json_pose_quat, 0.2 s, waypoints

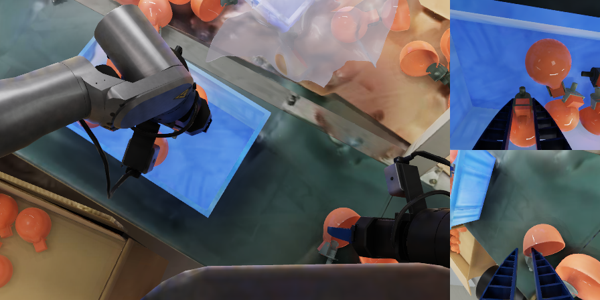R 249 -175 64, 24 53 -82, 1 -84 -54, 20. L 440 75 57, 8 -6 -100, 41 91 -2, 26. Camera 122 5 930, 29 -1 -96, -2 -100 0
{"right": {"position": [0.249, -0.175, 0.064], "rotation": [0.281, -0.952, 0.028, -0.116], "gripper": 0.020}, "left": {"position": [0.440, 0.075, 0.057], "rotation": [0.046, 0.208, 0.977, -0.019], "gripper": 0.026}}

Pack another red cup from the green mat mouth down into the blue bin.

{"right": {"position": [0.252, -0.168, 0.054], "rotation": [0.282, -0.952, 0.029, -0.116]}, "left": {"position": [0.438, 0.075, 0.035], "rotation": [0.045, 0.206, 0.977, -0.019], "gripper": 0.000}}
